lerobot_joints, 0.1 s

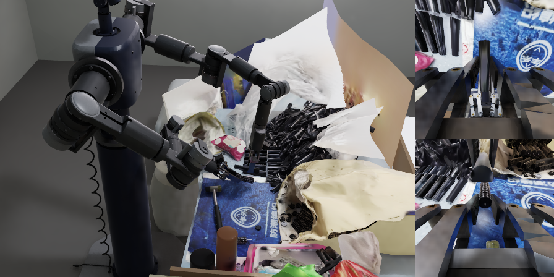R joints -41 101 -11 -86 -4 92 96, 453 13 56, 81 11 -58, 14 -99 0, 21. L joints 11 108 -1 -25 93 -87 130, 506 23 103, -13 -1 -99, 13 -99 0, 19. Camera 502 -1497 1273, -9 82 -56, 99 11 0
{"right_j1.pos": -41.2, "right_j2.pos": 100.9, "right_j3.pos": -11.3, "right_j4.pos": -86.5, "right_j5.pos": -4.3, "right_j6.pos": 92.0, "right_j7.pos": 96.1, "right_grip.pos": 28, "left_j1.pos": 11.1, "left_j2.pos": 107.9, "left_j3.pos": -1.0, "left_j4.pos": -25.0, "left_j5.pos": 93.0, "left_j6.pos": -87.3, "left_j7.pos": 129.7, "left_grip.pos": 26}

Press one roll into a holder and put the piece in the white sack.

{"right_j1.pos": -41.2, "right_j2.pos": 100.9, "right_j3.pos": -11.3, "right_j4.pos": -86.5, "right_j5.pos": -4.3, "right_j6.pos": 92.0, "right_j7.pos": 96.1, "right_grip.pos": 22, "left_j1.pos": 11.0, "left_j2.pos": 107.8, "left_j3.pos": -0.8, "left_j4.pos": -25.0, "left_j5.pos": 92.8, "left_j6.pos": -87.2, "left_j7.pos": 129.7, "left_grip.pos": 22}
